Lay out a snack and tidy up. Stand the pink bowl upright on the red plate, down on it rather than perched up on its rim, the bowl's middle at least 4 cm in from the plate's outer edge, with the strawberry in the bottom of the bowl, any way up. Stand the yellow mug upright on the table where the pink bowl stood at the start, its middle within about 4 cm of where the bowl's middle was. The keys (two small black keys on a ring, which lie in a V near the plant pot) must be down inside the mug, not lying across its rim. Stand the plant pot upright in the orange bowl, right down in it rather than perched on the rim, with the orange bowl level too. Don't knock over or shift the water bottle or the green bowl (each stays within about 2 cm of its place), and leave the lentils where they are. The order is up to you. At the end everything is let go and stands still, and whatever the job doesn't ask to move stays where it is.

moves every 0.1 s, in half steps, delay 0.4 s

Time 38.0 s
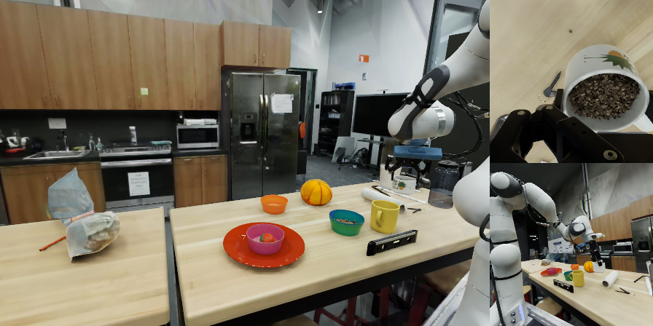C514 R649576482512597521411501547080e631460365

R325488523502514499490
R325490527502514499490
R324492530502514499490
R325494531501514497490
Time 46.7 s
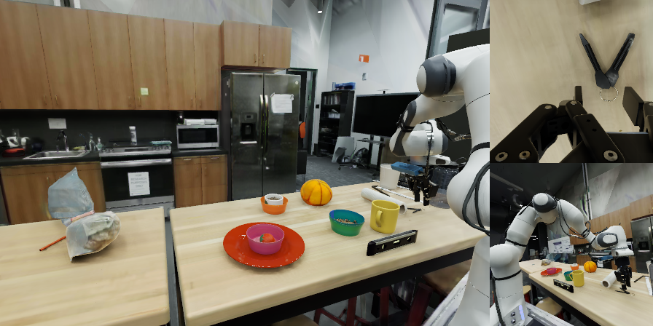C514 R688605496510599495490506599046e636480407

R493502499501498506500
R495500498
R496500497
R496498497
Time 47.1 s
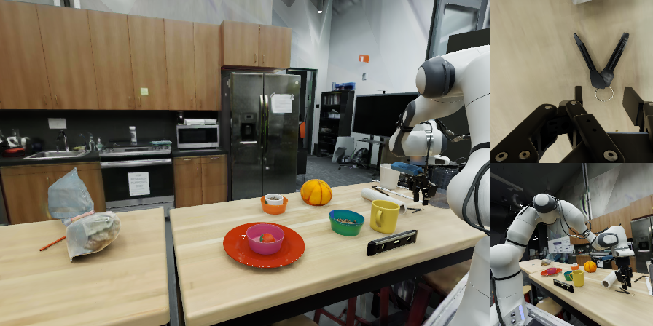C514 R688604497509600496491505599046e636481408

R496498497
R496498497
hold
hold
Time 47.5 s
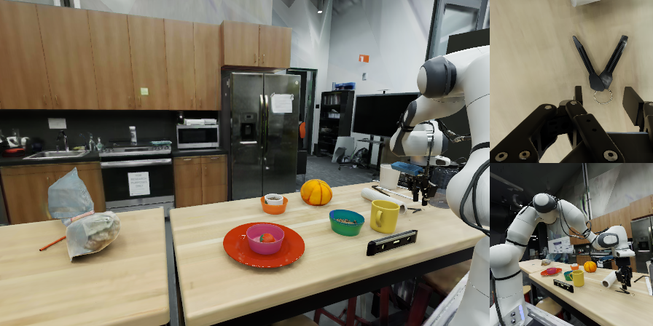C514 R688604497507600496490504599046e637481408

hold
hold
R500504500
R501510502
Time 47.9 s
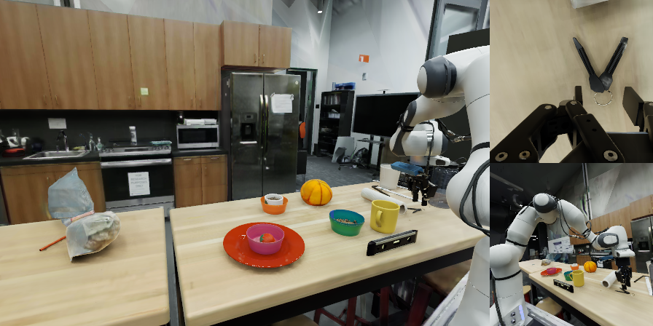C514 R687604497507600496489505599046e637481408

R501512502500498500500
R503518501
R504524503
R504526503
R505530502
R506530504
R507528506
R508528507
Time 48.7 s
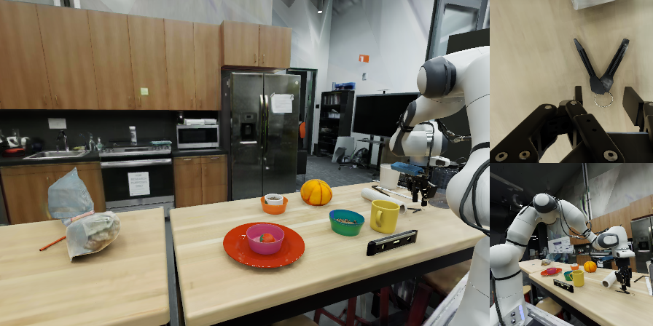C514 R687606497506600495489505599046e637481408

R509526509
R510526511
R509528514
R509528514
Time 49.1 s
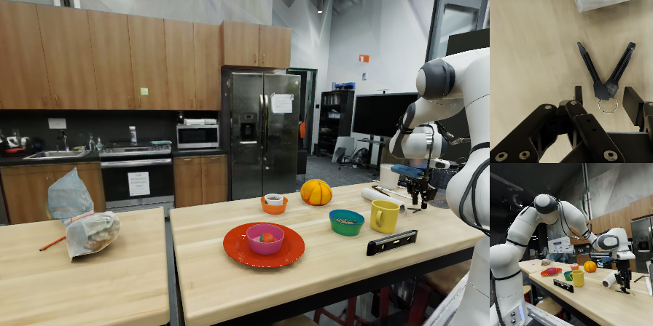C514 R687608496506600494489507599046e637482409

R509528514
R510528513
R510526513
R510522513
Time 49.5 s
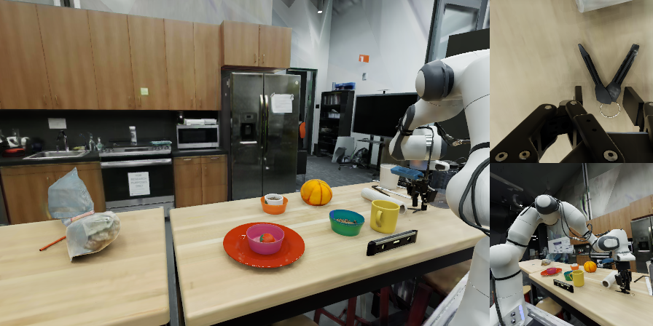C514 R687610496505600494489507599046e637483410

R509518514
R508518512
R508518512
R509518509
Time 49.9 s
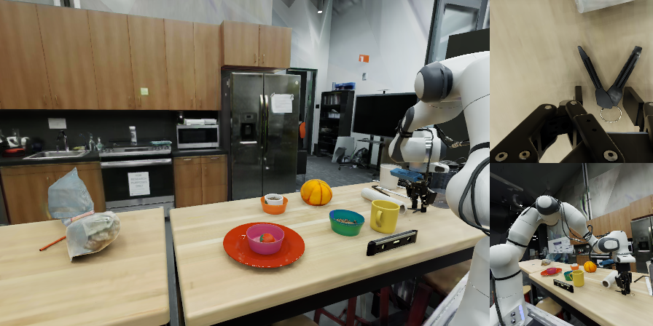C514 R687612496505600494489507599046e637483411

R506518504
R500500500
R500500500
hold
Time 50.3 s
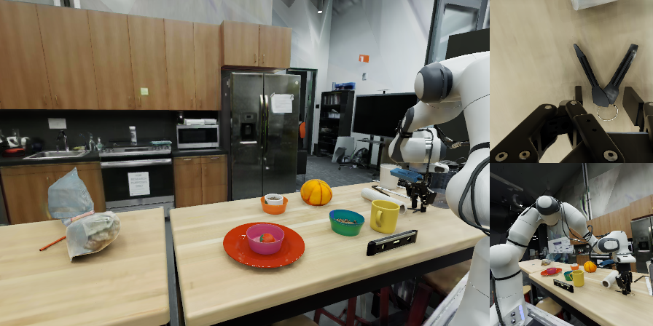C514 R687612497506600496488505599046e637484411

hold
R500504500498500501495
R500506500497500499495
R499506498497500499491
R500508496497500499495
R499508494497500499491
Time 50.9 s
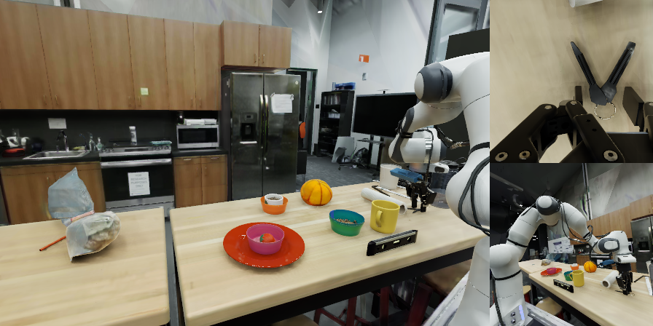C514 R688612497506600496488504599045e637484411

R501508493496500500495
R500508491496500500465
R500510491496500500468
R500510491496500500468
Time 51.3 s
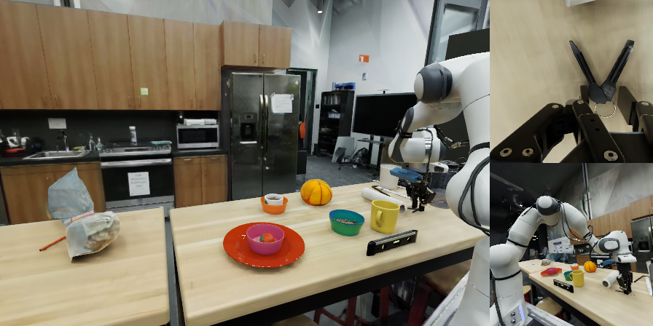C514 R688611498507600497488504599035e637484411

R500510491496500500469
R500504491
R502498490
R507470492
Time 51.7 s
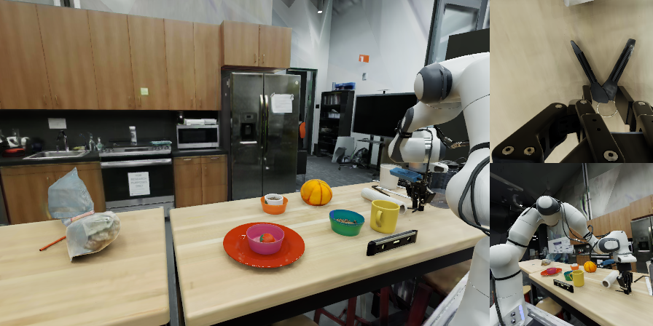C514 R688611498507600497488504599031e637483411

R512444492
R512392488499502487490
R511346481501502478490
R478320457503504463490
R441314435504506456490
R394348402505508454490
R364384380506508455490
R349426366508508461490
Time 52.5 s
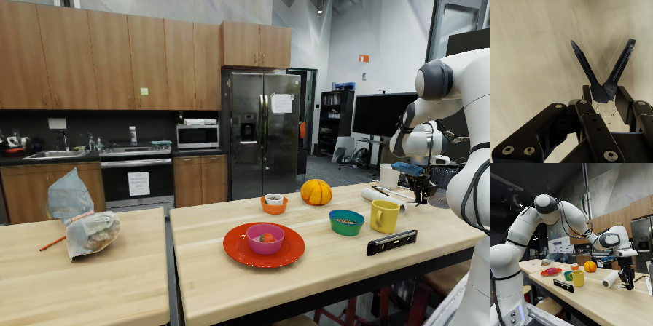C514 R692598500517599498488504599031e634479405

R346452360508506465490
R348464359509506467490
R352468364509506467490
R357466369510504464490
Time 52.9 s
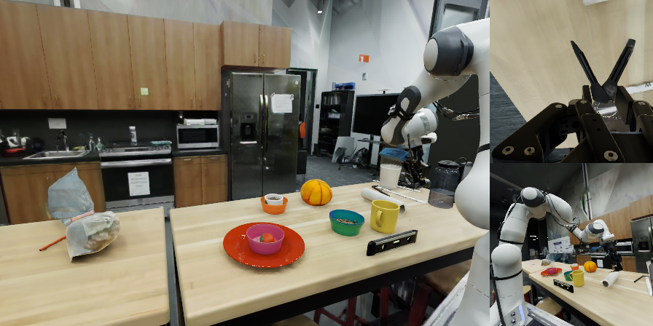C514 R679580493539592498491505599031e628468391

R362466375510504464490
R379466389511502466490
R397468403510502469490
R431470424510502475490
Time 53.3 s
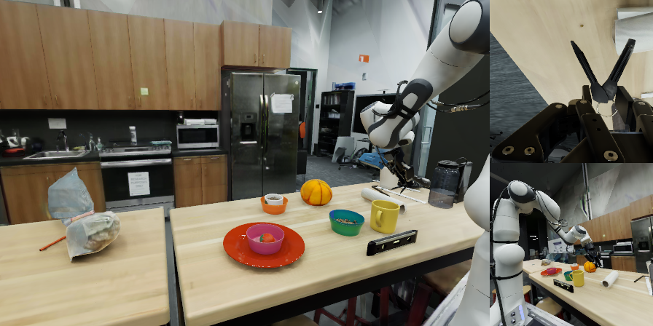C514 R652576475557582499495505600031e626462374

R456474443509502481490
R485476463507502488490
R503478474507502492490
R511480481506502495490
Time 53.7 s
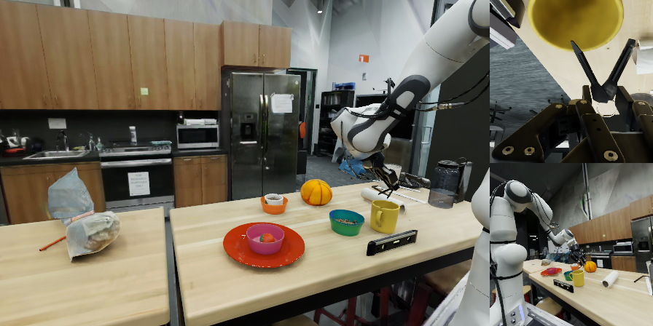C514 R632574461568573501496503600031e624460368

R513482485505502496490
R513482485505500496490
R513482485
R509484487
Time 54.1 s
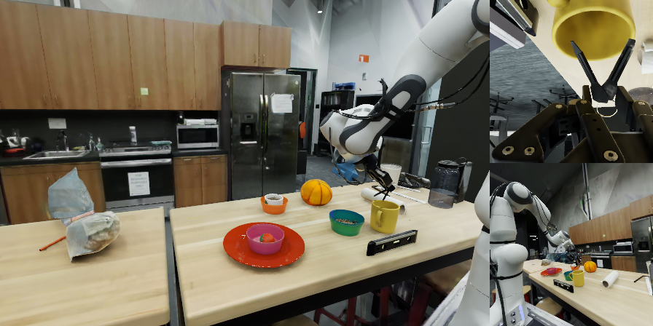C514 R629574458571570501496502600031e623460367

R507486490
R502492495
hold
hold
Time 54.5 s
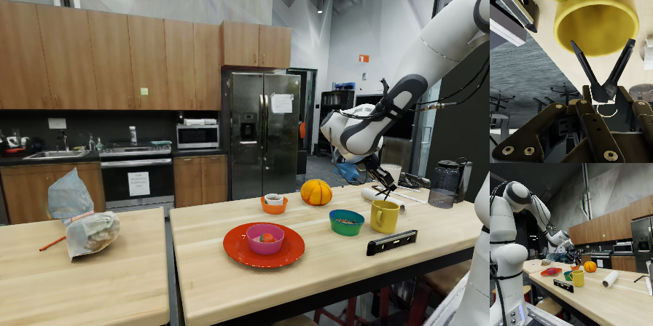C514 R630573457572569501497502600031e623460366

R501504502
R499504503
R499504503
R500504504
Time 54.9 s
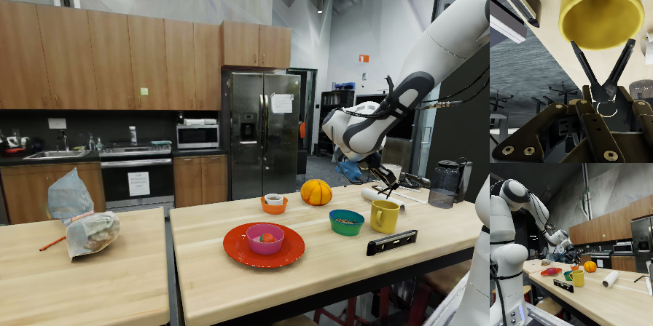C514 R630571456572569503496500600031e625460363

R500502504
R500502504
R497502504
R497502504
R498502505
R498502505
R498500505
R498498505
R498498505
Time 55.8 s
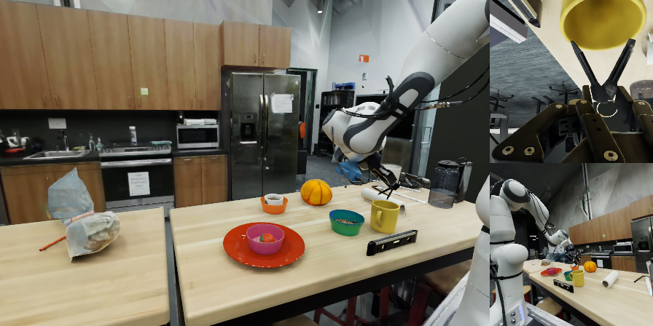C514 R630571456573569502496500600031e625460364

hold
hold
hold
hold
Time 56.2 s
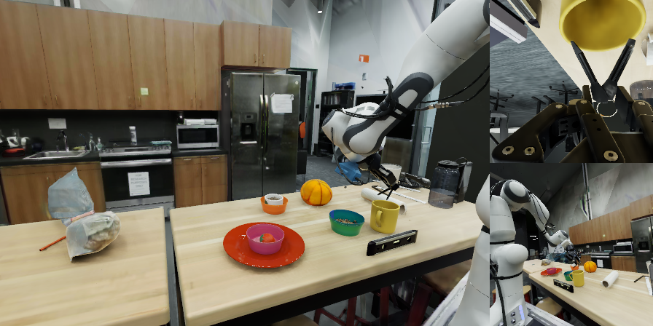C514 R630571456573569502496500600031e625460364

hold
R499502498500500491490
R499504498500500482490
R499506498501502469490
R497508499500502458490
R496510502501502460490
R495512504501500464490
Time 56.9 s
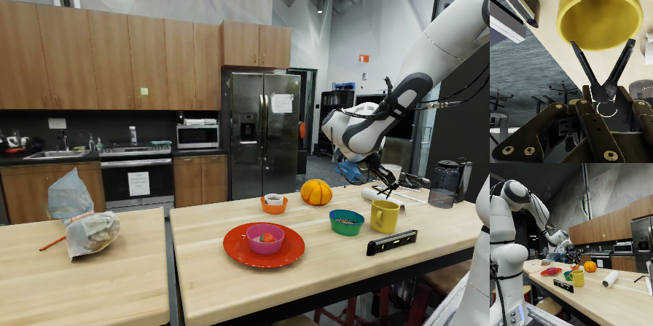C514 R630572457574567503496500600031e623460366

R498520505501500478490
R500526504500500487490
R499540503499502494490
R496554502
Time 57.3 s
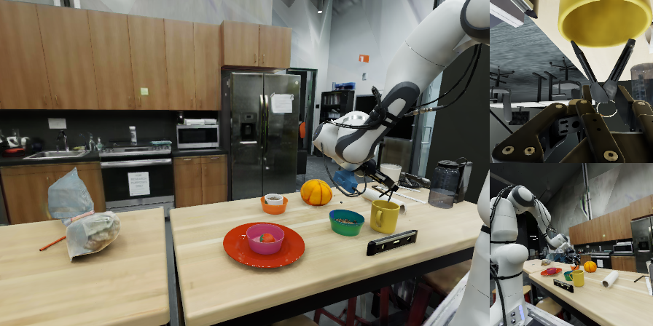C514 R630573456583555503497500600031e619461371

R495560503
R493562503
R495554503
R495542504
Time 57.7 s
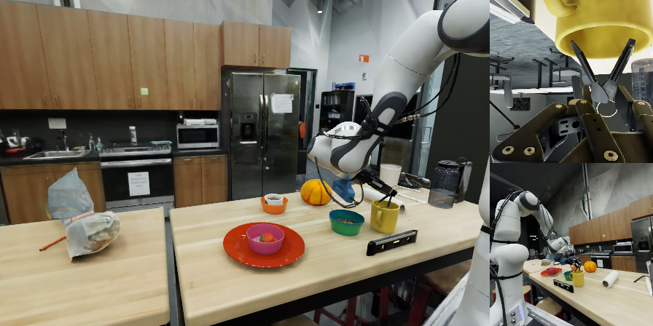C514 R630579456587549502497500600031e613464378

R495526504
R498514505
R498508505501498502514
R497504504501498502508
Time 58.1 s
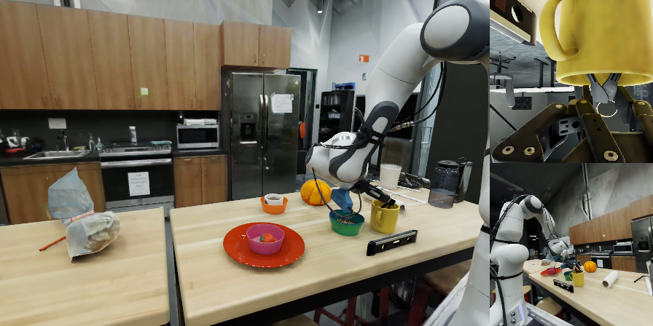C514 R630587456588548502498501600031e610466383

R499504503501498502508
R499504503
R494480501
R491454500
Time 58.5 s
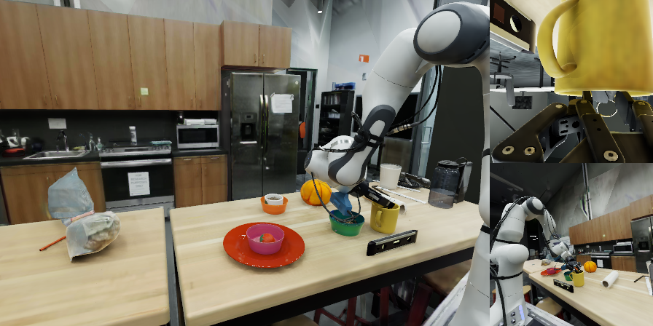C514 R629588456588547501498501600033e609467384

R492436497500500520500
R497420493499500536500
R502422486496500557505
R509434478494500576505
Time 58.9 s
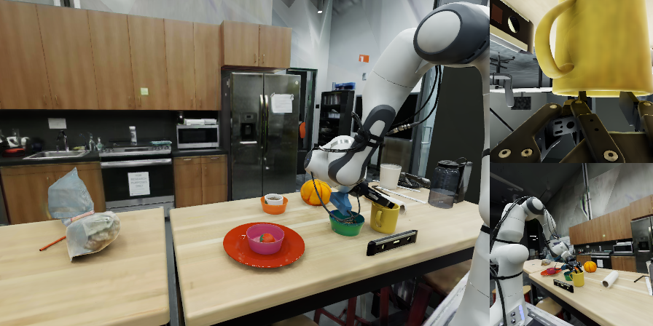C514 R629588457588548502497500600039e610466383

R520446471494498587520
R521454466494498591516
R521460464496496590528
R514466465498496589518
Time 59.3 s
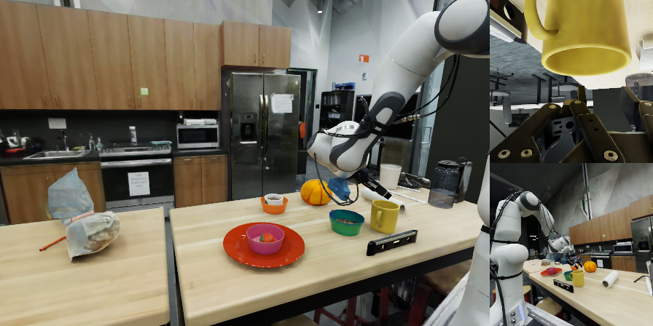C514 R627578460577564502498499600044e618463373

R511474466498496580524
R506480471498496572519
R499488474500496555514
R493494477500496542505
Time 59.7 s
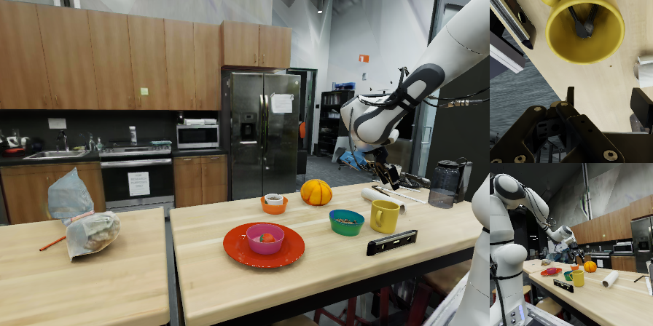C514 R632571460543590500499500600065e632459357

R486500480499496527500
R483504482500496518500
R482506484499496512500
R482506484498496510500
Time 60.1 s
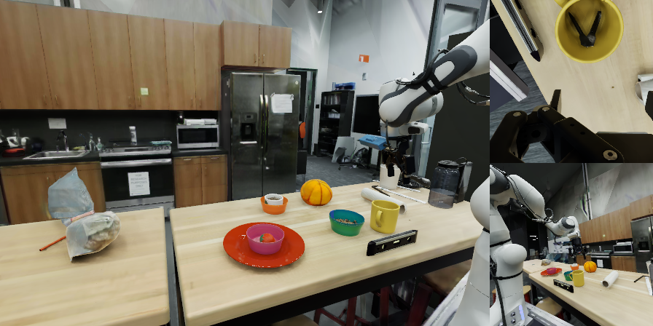C514 R636567458516599500499500600088e641460348

R484506485500496509500
R484506485500498509500
R488504488499498507500
R491502491
